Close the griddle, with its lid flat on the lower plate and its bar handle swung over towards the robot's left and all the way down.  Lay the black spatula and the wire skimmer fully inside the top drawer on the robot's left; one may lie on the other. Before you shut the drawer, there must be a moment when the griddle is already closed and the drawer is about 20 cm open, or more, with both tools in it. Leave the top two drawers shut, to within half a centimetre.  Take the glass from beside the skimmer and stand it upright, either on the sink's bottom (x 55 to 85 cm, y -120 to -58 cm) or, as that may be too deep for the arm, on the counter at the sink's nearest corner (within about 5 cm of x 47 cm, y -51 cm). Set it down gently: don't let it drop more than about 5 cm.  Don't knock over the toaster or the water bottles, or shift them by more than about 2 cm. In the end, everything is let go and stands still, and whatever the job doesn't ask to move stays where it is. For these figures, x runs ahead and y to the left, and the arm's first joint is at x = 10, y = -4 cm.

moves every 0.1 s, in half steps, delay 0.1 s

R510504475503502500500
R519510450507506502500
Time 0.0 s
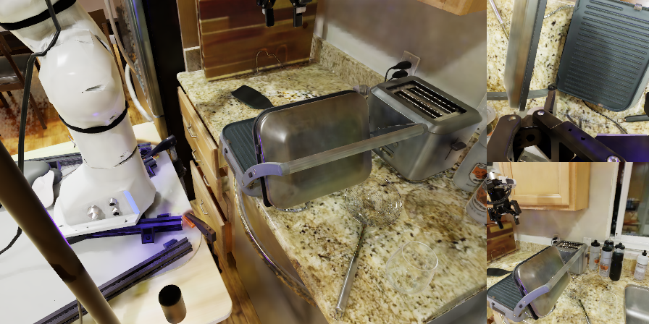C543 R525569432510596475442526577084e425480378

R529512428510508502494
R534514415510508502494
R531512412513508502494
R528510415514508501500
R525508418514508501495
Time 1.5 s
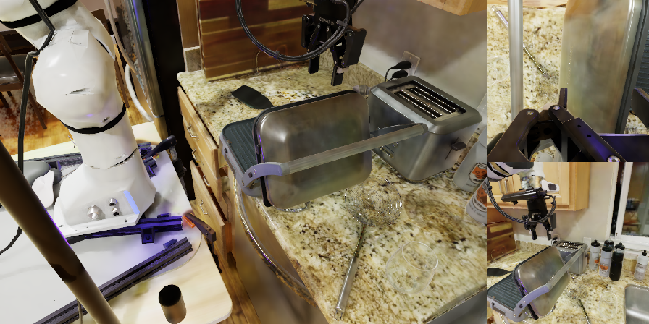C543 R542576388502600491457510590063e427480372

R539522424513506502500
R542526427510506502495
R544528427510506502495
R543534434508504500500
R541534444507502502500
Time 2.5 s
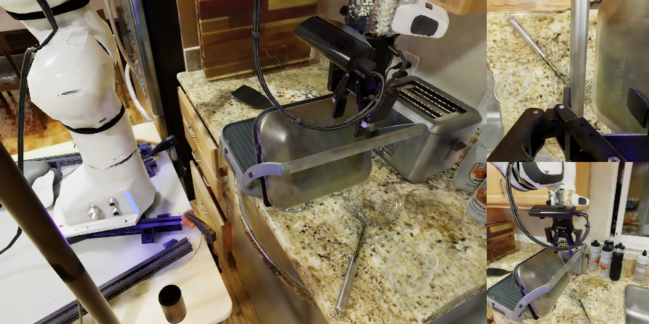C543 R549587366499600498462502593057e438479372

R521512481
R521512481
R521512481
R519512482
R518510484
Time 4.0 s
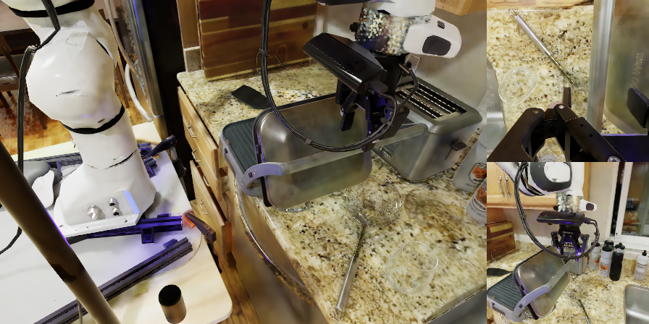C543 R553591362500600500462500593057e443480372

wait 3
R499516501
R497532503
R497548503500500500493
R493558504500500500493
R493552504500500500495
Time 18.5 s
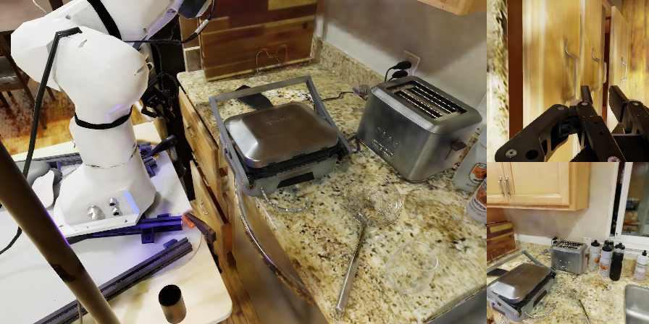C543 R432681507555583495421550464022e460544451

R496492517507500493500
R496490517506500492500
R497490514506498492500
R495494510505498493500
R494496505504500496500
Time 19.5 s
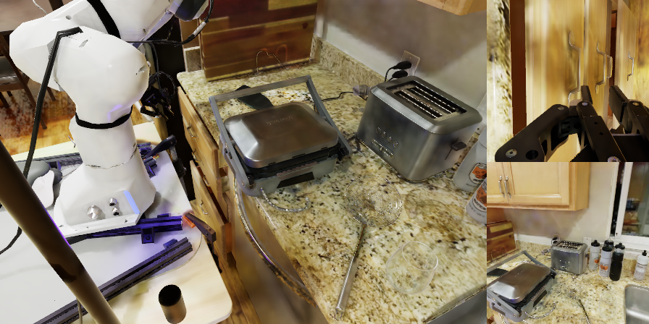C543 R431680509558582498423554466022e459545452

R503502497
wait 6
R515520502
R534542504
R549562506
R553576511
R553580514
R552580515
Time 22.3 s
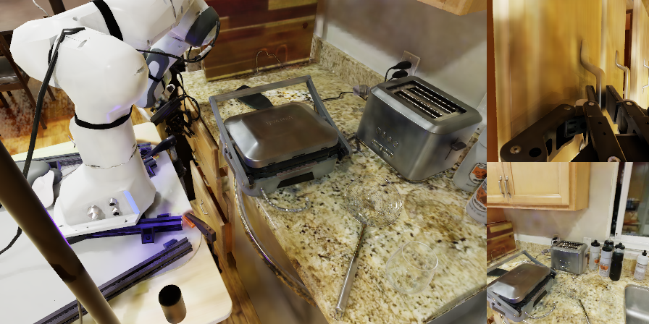C543 R450703510558581497423554466012e463561452

R472502496501498501488
R448502485
R422502474
R397502461
R376502453
R365502447
R362502447
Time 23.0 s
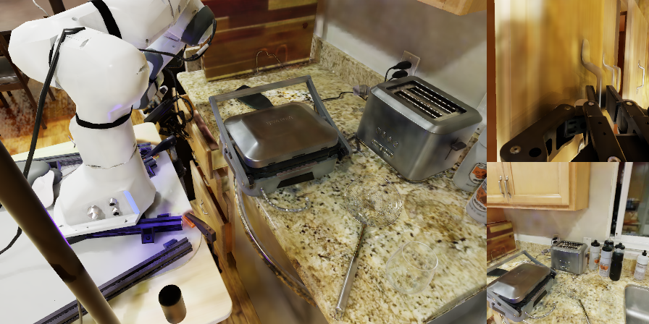C543 R443703507560580498425555465012e460561453

R366502449500502506490
R372502452500502506490
R377502455500504506490
R380502455501504504490
R382502456501504504490
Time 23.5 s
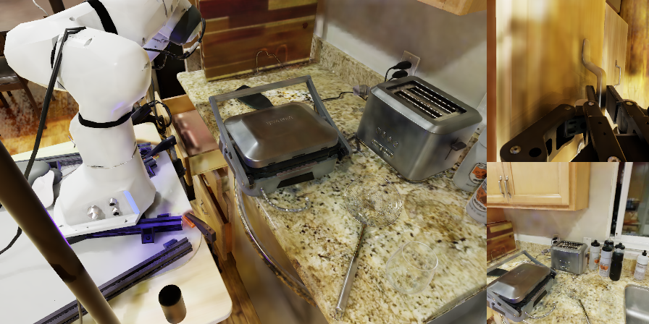C543 R424703498560580498425555463012e451561456

R382502456501504504490
R394502461501504504490
R405500467501504504490
R423500475501504504490
R437500482501506504490
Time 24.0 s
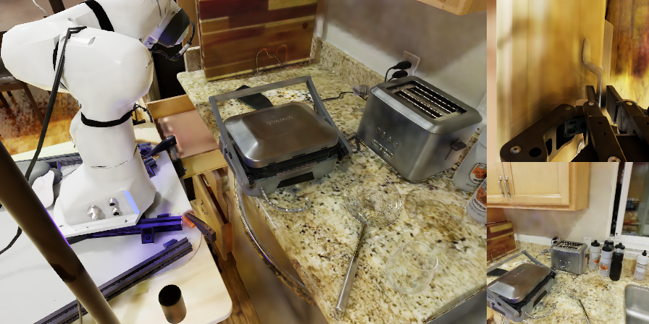C543 R409703491559581498425554463012e444563457

R455500489503506503490e474502502
R468500494503506503490e480500502
R475500499503506503514
R479500500503506503514
R479500500503506503513
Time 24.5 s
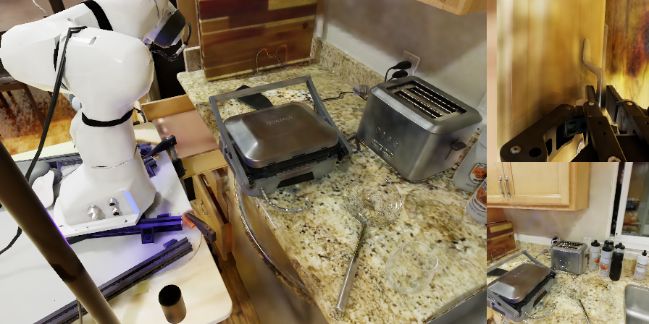C543 R405704490558581498424554463016e442563457

R489498497501506499505
R482472495
R472446496
R468420497501500501500
R470396497503498503500
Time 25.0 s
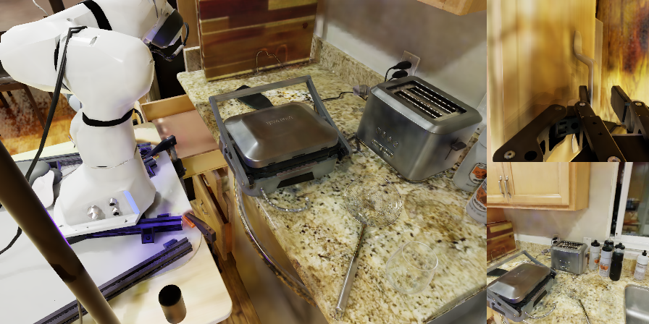C543 R401702491557582497422553466026e440562457

R489382494504494507500
R513376488504492507500
R540376485505492509500
R555378483505492509500
R563386483506492513500
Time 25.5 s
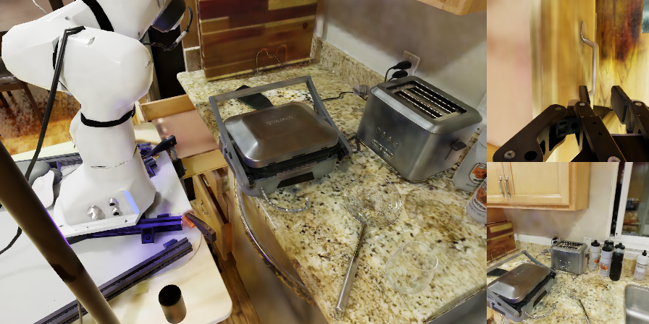C543 R396686493551586501420549466026e445551456

R567390482506490513500
R577398484505488514506
R586404487504486516506
R593414489504486516508
R600420490504486516500
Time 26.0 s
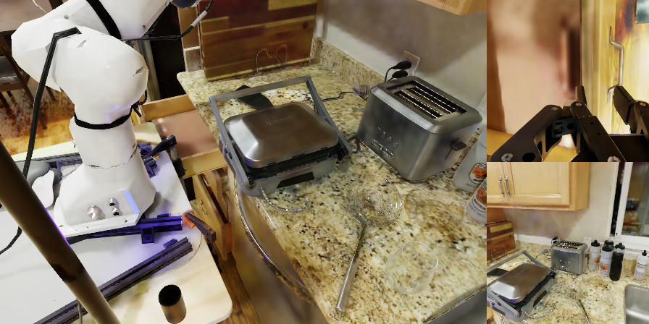C543 R405671494541591504415540466032e461536449

R601426489504488516508
R600428487504488516500
R595428486502488514505
R591426484502490514500
R586424481501492513500
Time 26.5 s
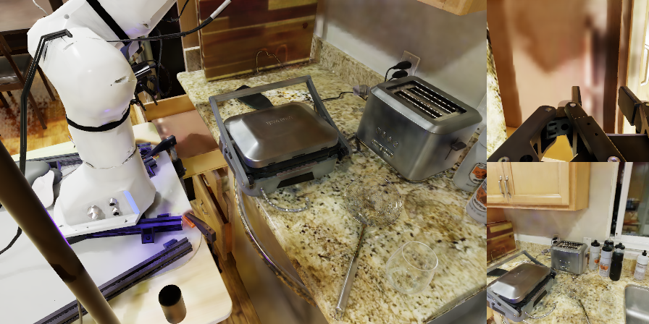C543 R420660497528596507411529466041e477525436

R583420478499494514500
R579418477497498514500
R578416475497500514500
R575416472495502513500
R571416471495502513500
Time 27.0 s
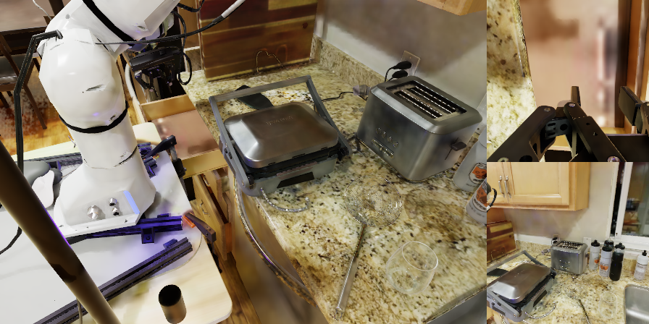C543 R433647499515599506406516468041e488518420

R565416468492504512500
R562416467492506512500
R562418467492506512500
R564420466491506511500
R550446463490502504500e499464436
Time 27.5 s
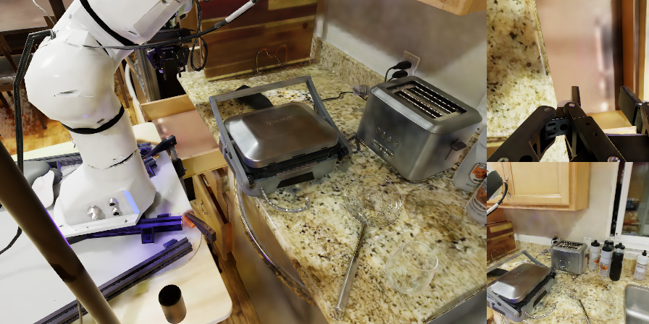C543 R443631500501600504403502476041e494513406

R536472462492498497500e490470460
R519492464493494493500
R511500465493492490500
R511500465493492490500
R513500467493494490500
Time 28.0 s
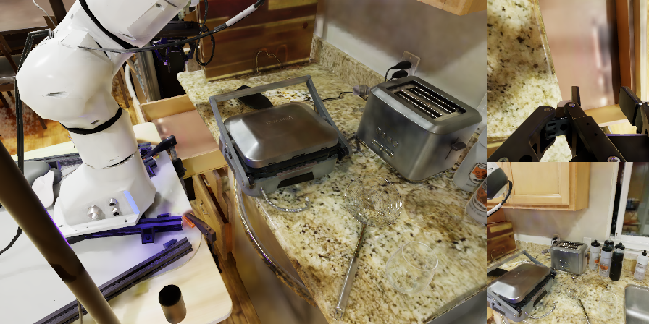C543 R447626499496600503402497478041e495512399

R515498472493494490500
R515496478496496493500
R513496488497498494500
R509498495
hold
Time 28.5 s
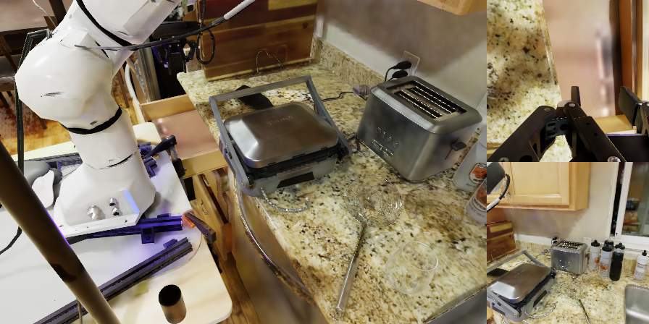C543 R449626495501600500403500476041e493509398

hold
R496502504
R496502504
R496502504
R496502504
R496502504
R496502504
R496502504
R496502504
R496502504
R496500504
R497500503
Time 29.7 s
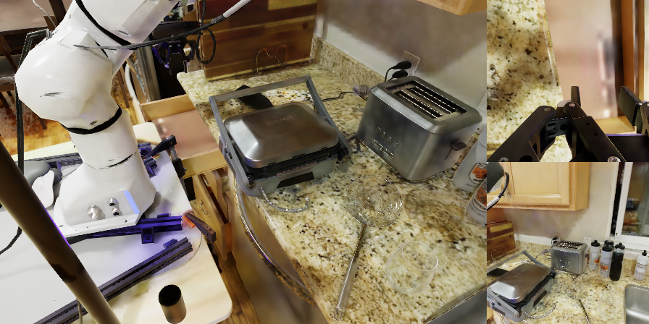C543 R449626495501600500403501476041e493508398

hold
hold
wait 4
R504506499500504500500e500500503
R510518499496516504500e498502510
R520536498490536507500e498506521
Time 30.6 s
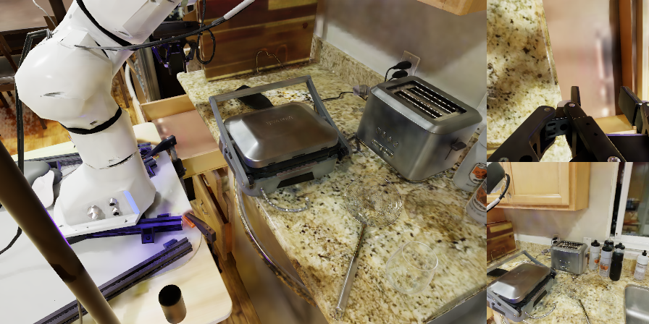C543 R449626495500600500403500476041e494509399

R530556500484560512500e494510532
R544574503481582512500e491512543
R561586507477600510500e488514552
R585594509476618506500e483514556
R610594513475630499500e478510558
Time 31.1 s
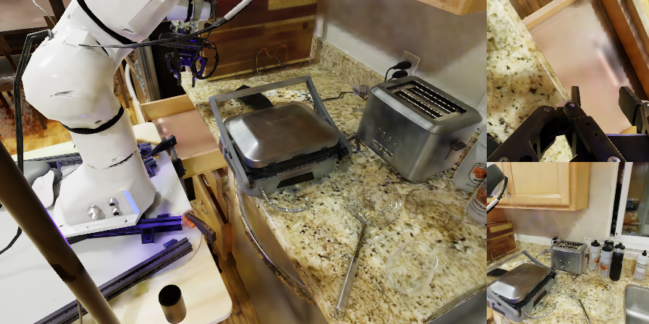C543 R456639493489599487402492520041e494512405

R638590515475640490500e472506558
R666578516477646483500e465502556
R690562518480650475500e462496554
R709540518484650468500e458492549
R720518516489644464500e458490543
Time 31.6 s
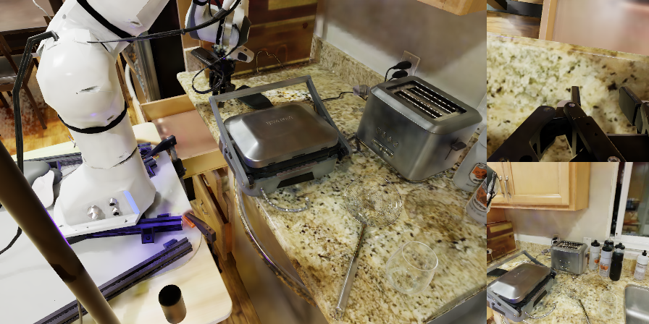C543 R483657494479597484455505589041e491516415

R722496514495636464500e460488539
R712476512500626465500e462488532
R693464510506612468500e468490527
R665458506507596472500e472490520
R629462502507576478500e478492515
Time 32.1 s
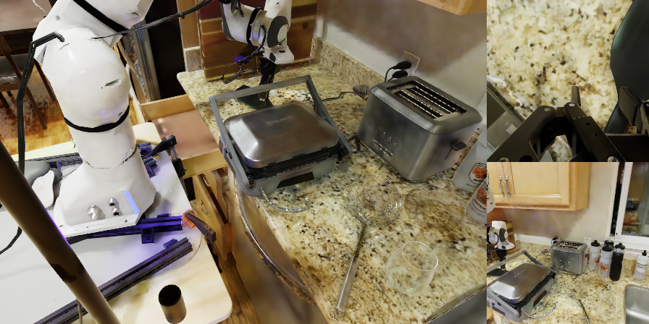C543 R524655498492600495535508593041e485516422

R586476497505554485500e487496509
R546490494503532492500e493498504
R517504489502518496500
R506510486501512499500
R504510483501508499500
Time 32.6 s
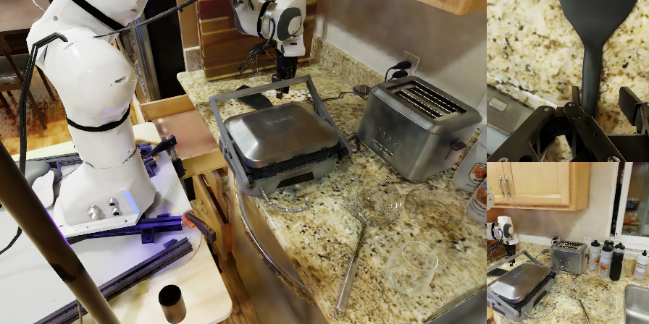C543 R537650501499600499558501581041e482515424

R504510483501508499500
R505512482500506500500
R501512483
R498508486
R496506493
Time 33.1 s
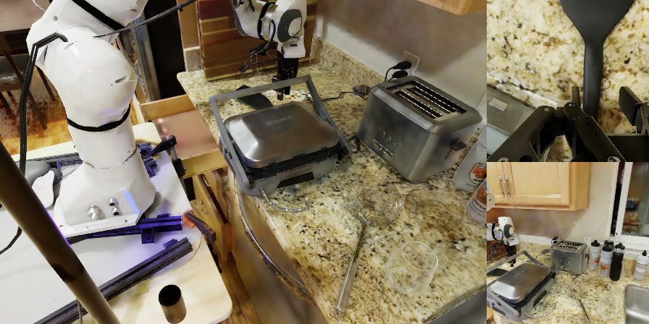C543 R538651499500600499561501580041e482515424

R497502497
hold
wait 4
R499496501
R499496501
hold
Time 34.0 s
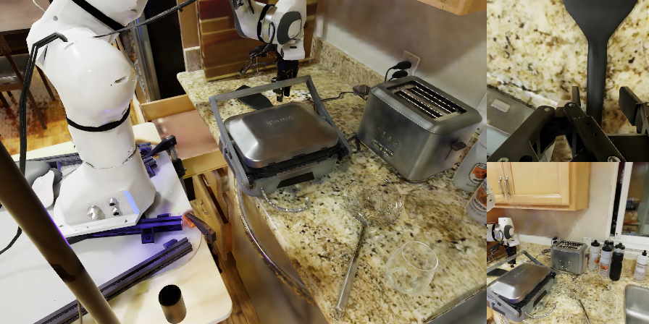C543 R538652498499600499561501579041e483515423

hold
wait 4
R500522503
R500544506500496500500
R500562508
R501576513
